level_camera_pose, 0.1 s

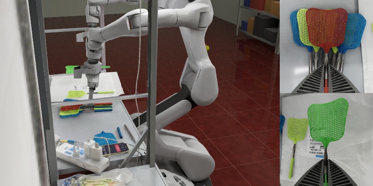R -300 704 2033, -4 97 -25, -21 24 95, 7. L -264 787 1680, -12 99 6, -12 -8 99, 7. Base. Camera 822, 0 40 92, 100 0 0
R425676758496597475479524595007 L434697670488599506488492599007 B500500500

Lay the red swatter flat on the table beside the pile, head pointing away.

R425676758496597475479524595000 L434692670488599506488492599000
